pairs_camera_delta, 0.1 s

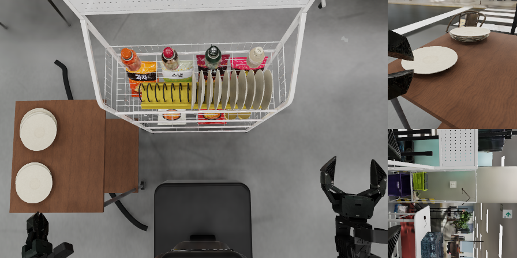R 426 61 715, 9 -99 10, 100 8 -5, 94. L -590 330 1020, -36 -67 65, 32 56 76, 14. Camera 1097, -4 -10 -99

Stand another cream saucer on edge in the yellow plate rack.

R: position x=+0 y=+0 z=+0 | L: position x=-5 y=-7 z=+23 rotation rx=+2.5 ry=-2.0 rz=+0.2 grip=+1
